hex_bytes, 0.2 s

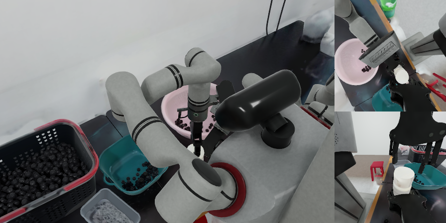R 95 970 647, -60 53 -60, -71 0 71, 61. L 87 858 643, 1 100 1, 8 0 -100, 62. Camera 1074, 0 74 67, 100 0 0

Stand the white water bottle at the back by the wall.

8008008008008008005436827946448017FD809003
